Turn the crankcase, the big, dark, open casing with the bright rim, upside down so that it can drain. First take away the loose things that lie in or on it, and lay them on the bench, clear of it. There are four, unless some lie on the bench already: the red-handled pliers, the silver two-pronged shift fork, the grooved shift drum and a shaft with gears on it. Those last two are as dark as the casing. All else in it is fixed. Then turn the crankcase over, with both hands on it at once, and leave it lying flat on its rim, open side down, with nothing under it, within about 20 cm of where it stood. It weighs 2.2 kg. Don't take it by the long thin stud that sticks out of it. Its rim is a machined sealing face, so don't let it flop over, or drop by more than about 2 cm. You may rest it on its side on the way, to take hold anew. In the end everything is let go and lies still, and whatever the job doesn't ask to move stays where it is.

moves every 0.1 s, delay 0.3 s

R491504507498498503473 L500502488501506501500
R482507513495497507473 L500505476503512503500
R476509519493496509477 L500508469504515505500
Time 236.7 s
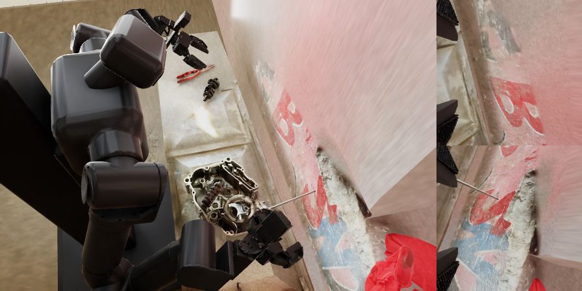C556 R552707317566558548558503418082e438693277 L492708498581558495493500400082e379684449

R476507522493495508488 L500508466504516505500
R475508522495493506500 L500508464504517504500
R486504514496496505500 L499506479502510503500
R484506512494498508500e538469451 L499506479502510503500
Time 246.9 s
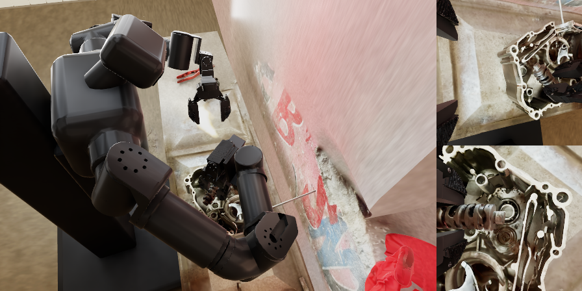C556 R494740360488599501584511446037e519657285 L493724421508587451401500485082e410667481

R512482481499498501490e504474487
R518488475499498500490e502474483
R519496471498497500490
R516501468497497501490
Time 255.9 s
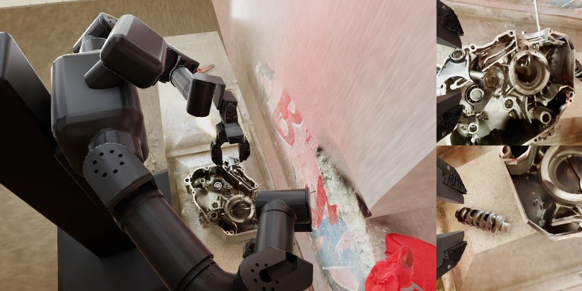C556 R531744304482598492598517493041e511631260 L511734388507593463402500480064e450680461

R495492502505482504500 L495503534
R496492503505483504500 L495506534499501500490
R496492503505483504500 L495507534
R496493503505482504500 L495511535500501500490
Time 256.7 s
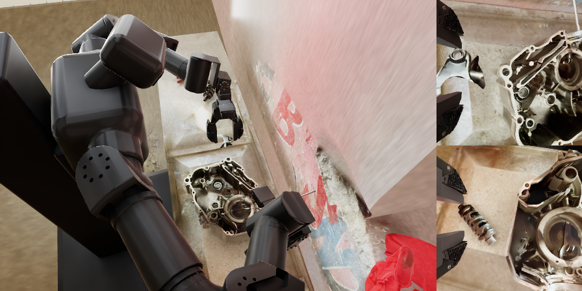C556 R531737308477597496585522547041e505626254 L506738415506593463401500484064e430674475

R497496505505482504500 L495517532500502501490
R497495506505482504500 L495516532
R498495507505482504500 L495516533500501500490
R498496509505482503500 L495516532500502500490
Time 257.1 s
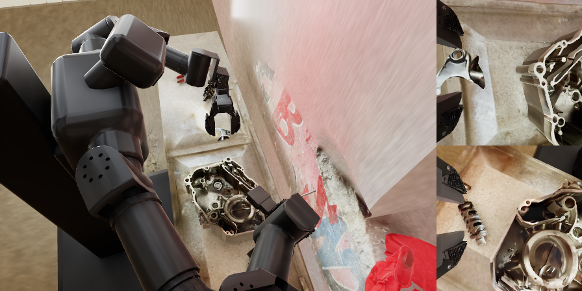C556 R530735310474596497569521569041e504626254 L504745427504593462401500489064e424671479

R498496509505483503500e507502507 L495517532500502500490
R497498510505482504500e509503509 L495517532500502500490
R497499511505482504500 L495516532501502500490
R497500511505482504500 L496518529501502500490
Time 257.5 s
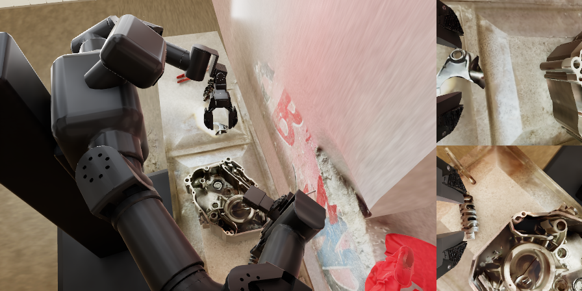C556 R530733314471596496547518586041e507626257 L502751439503592462400500492064e420668481

R497500510505483504500 L497520525
R497500505503490502500 L498514516500501500490
R498500505503491502500 L500514506
R496500507503489503500 L502516503
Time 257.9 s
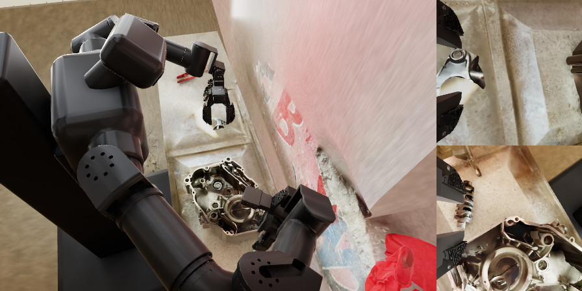C556 R530732319468595495522512597041e512626262 L500759451502593462400500494064e419668481

R497500507503490503500 L500516502
R497500503502494502500 L501510501
R498501504502492502500 L501504500500500500514
R497500507503488503500 L501500500500500499513
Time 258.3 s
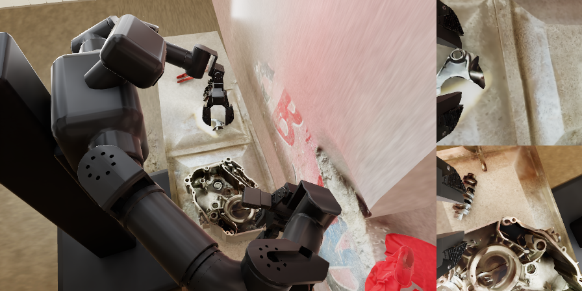C556 R529732322466594495508508599041e515626266 L500765453501593462400500495064e420669480

R497499506503489502500 L501499501500500499512
R498500502502494501500e502504503 L500500501500500500507
R497500502501495502500e502505504 L500500501
R497499503502493503500
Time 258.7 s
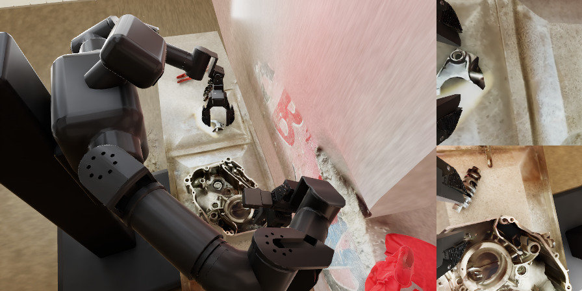C556 R529732324466594494495505600041e518627270 L500766453502593462400500495074e421670480

R497499504502491502500
R498500504502492502500
R497500503502494502500
R498499500501497501500
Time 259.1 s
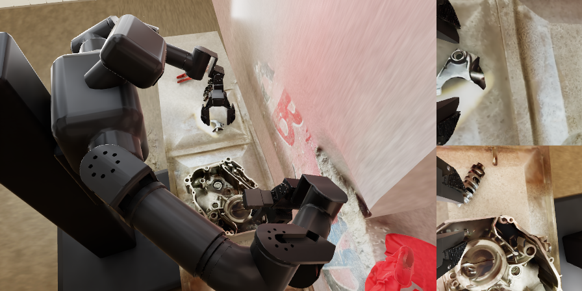C556 R529732326465593493485502599041e519629272 L500766453502593462400500495077e421670480

R497499499
R497499499
R497499499
R497499498
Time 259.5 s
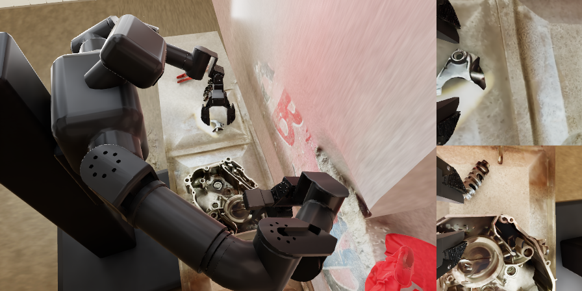C556 R529733327465593493480500598041e521629274 L500766453502593462400500495077e421670480

R497499498
R498499499
hold
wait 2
L500486500
